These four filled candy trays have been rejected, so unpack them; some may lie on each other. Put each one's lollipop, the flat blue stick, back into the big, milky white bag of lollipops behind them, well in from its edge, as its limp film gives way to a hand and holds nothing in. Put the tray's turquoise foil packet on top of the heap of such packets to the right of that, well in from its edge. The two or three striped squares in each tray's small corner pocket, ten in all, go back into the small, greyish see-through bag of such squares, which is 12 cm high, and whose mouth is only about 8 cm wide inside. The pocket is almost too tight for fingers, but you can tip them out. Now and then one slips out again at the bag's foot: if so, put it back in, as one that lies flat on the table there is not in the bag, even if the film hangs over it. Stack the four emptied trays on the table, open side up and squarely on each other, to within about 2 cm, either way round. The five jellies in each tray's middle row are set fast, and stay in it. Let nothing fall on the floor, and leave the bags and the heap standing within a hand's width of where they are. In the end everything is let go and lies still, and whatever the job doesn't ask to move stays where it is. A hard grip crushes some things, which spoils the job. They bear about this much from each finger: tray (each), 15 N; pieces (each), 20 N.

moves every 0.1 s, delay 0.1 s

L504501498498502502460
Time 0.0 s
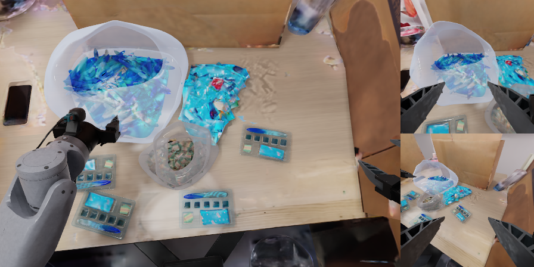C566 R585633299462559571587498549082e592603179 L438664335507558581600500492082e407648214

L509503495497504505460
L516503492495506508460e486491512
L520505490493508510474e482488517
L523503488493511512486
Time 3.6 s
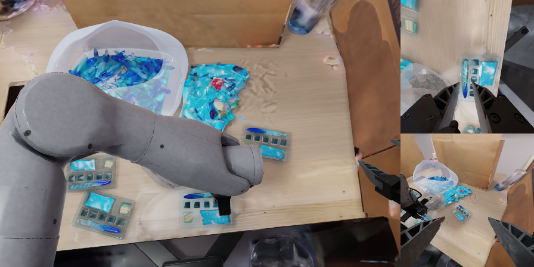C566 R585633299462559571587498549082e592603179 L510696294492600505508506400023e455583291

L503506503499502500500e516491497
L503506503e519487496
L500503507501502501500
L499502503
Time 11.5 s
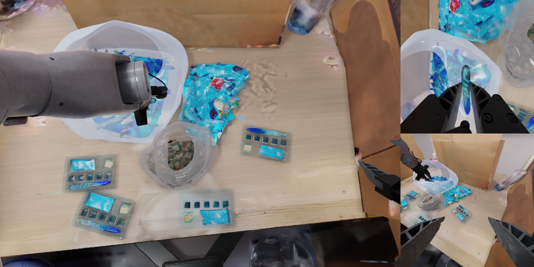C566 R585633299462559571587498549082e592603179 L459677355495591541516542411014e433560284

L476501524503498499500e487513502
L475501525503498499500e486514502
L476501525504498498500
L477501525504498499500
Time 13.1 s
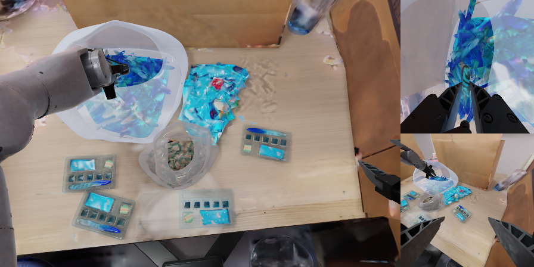C566 R585633299462559571587498549082e592603179 L431690385495582557523557421014e426587289

L501509500
L501507500
L500506501
L501508500
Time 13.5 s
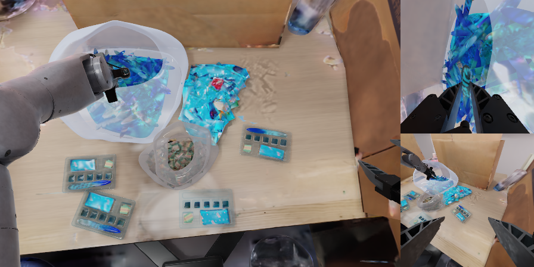C566 R585633299462559571587498549082e592603179 L431694385495581558524557422014e427590289

L501509499
L501508500501500500500
L501507500
L501504499500500500526
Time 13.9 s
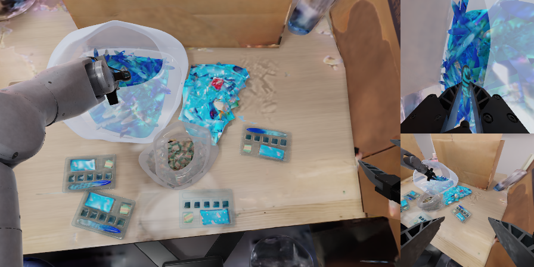C566 R585633299462559571587498549082e592603179 L431697385495581559524558422014e427593289

L501501500500500500526
L501500501500500500515
hold
hold
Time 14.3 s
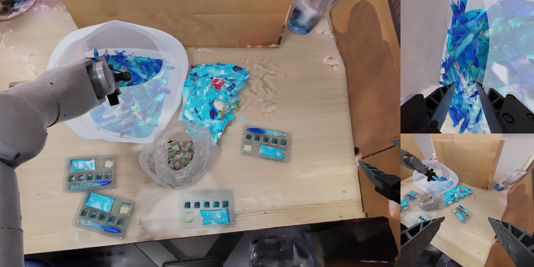C566 R585633299462559571587498549082e592603179 L431697385495581559524558422039e427593289

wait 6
L502495497
L504490494
L508482490500498498500
L510477487500497498500
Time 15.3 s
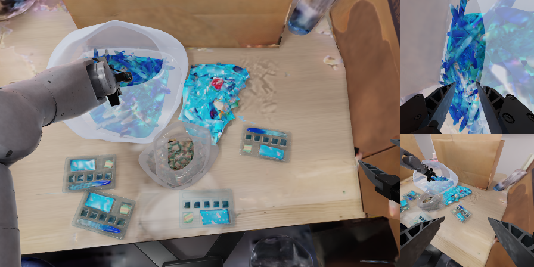C566 R585633299462559571587498549082e592603179 L433695383494581558524558422039e426589289

L513473486499496496500
L514472484498494494500
L515473483498493494540
L516475481498492494540
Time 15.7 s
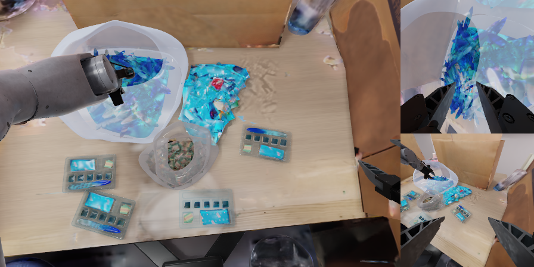C566 R585633299462559571587498549082e592603179 L438685377495583556534554423046e422579287

L518478479498492494529e484484489
L519480478498492494510e483487489
L521484476498492493500
L522487475498492494500
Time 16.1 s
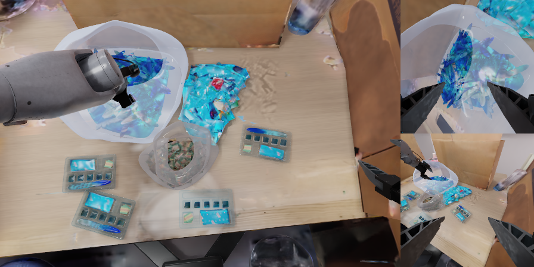C566 R585633299462559571587498549082e592603179 L444677368494585552548548427082e417572283

L522491474498492494500
L523494473498492494500
L522497472497492494500
L523499473497493494500
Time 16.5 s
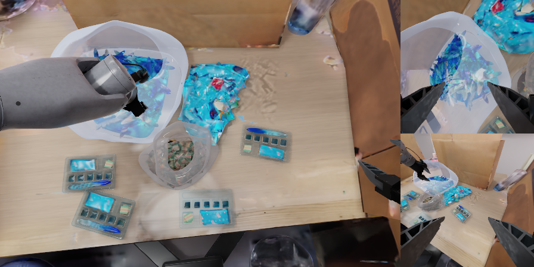C566 R585633299462559571587498549082e592603179 L453674356495587548561541432082e413570281

L522500474498493495500
L522501472497492496500
L523502471497492495500
L524501473498493495500e497508501
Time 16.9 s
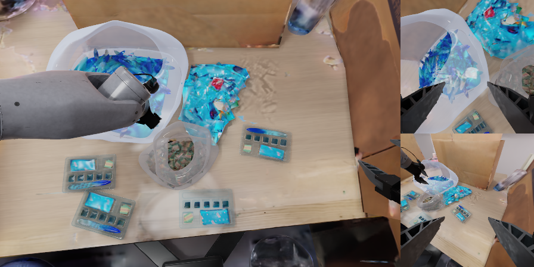C566 R585633299462559571587498549082e592603179 L461674345495589544572534440082e412570280

L523502471497493496500e498509501
L523502471497493495500
L523501472497493495500
L522500472497492496500
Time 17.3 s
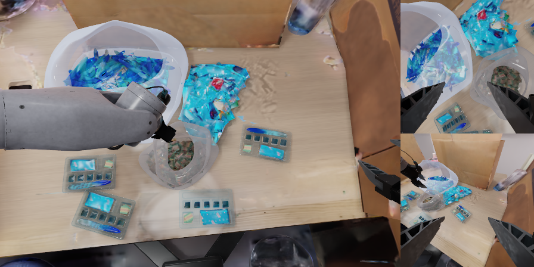C566 R585633299462559571587498549082e592603179 L470674334496591540581527448082e412573281

L523500472497492496500
L523500472497493496500
L522500472497492496500
L522499472497491496500
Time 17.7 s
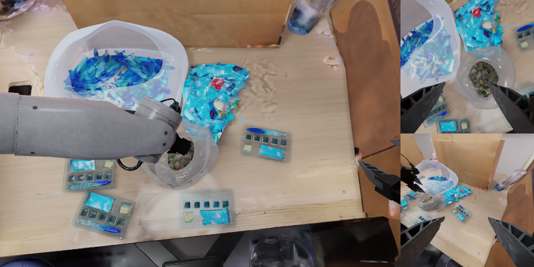C566 R585633299462559571587498549082e592603179 L479674323497593536589519458082e416574283

L523499472497491496500e508511506
L523500472496491496500e508514507
L523502470496491496500
L523502471497492497500
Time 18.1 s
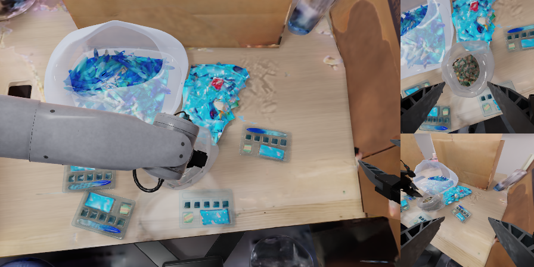C566 R585633299462559571587498549082e592603179 L487674311497595531595512472082e419577285

L523506471496492497500
L522508472496491496500
L520512473496491497500
L520514473496491498500
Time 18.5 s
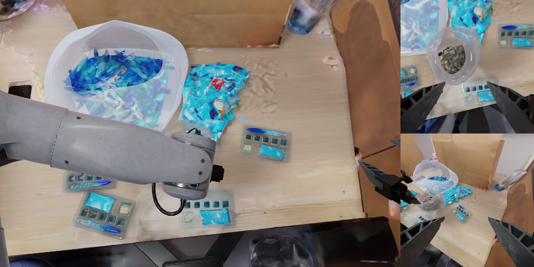C566 R585633299462559571587498549082e592603179 L496676300498597526599506485082e425582288

L519518475494493498500e514528505
L517521477493495498500e511530503
L515525479492494498500
L514527480492495498500
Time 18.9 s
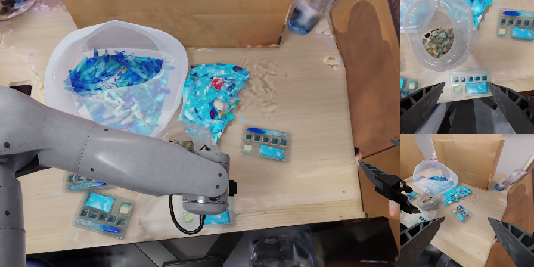C566 R585633299462559571587498549082e592603179 L504684291499598518600502495082e431592290

L512529483492496499500
L509528484492496500500
L505518490495497500500e502525496
L504515492496498500500e499524495
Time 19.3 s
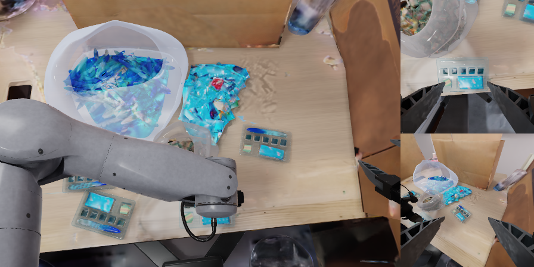C566 R585633299462559571587498549082e592603179 L508694284499600508600501500082e436601290

L505516492495498499500
L504515493496498499500
L503512494497498500500
L501508496
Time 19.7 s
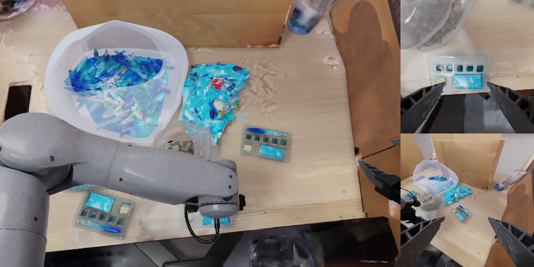C566 R585633299462559571587498549082e592603179 L510700282500600502600500503082e436608288

L501507497
L501507497e500511497
L501507497e500511496
L502507496
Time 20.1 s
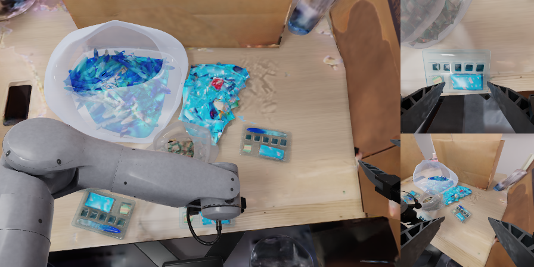C566 R585633299462559571587498549082e592603179 L511703281500600502600500503082e437611288

L501506497499499500500
L501506497
L500504498
L500502499
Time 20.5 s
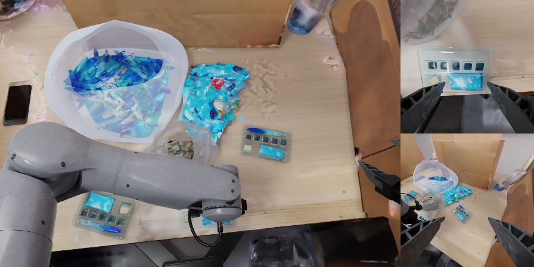C566 R585633299462559571587498549082e592603179 L512705280500600500600500504082e438613287

hold
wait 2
L499503499
L499506499
L499506498500501500500
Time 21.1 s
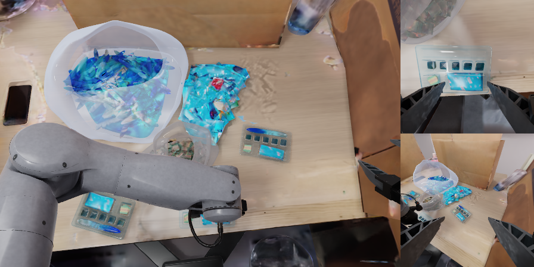C566 R585633299462559571587498549082e592603179 L512706280500600501600500504082e438614287

L500506499
L500507499
L499506499
L499504499
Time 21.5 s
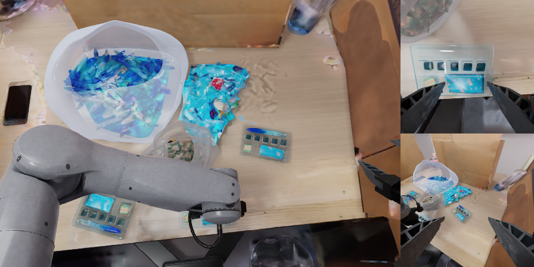C566 R585633299462559571587498549082e592603179 L512708279500600501600500504082e438615286

L500503500
L500503500
L500503499
L499503499
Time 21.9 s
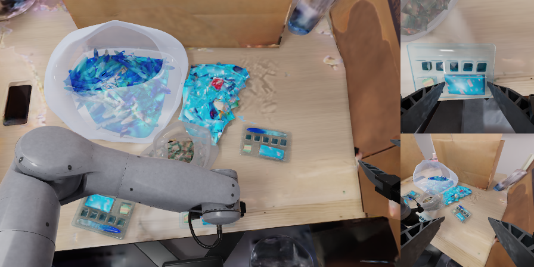C566 R585633299462559571587498549082e592603179 L512710279500600501600500504082e438616286

L499503500
L499503500
L500503500
L500503500
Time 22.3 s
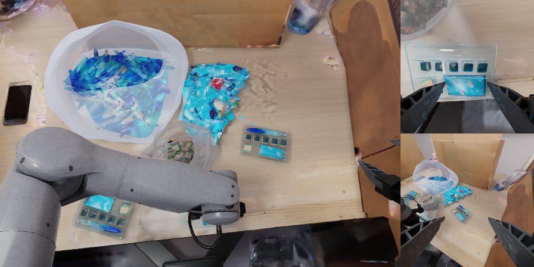C566 R585633299462559571587498549082e592603179 L512711279500600501600500503082e439616286

L500500500
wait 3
L500499500500500500495
L500499500500500500495
L500500500500500500492
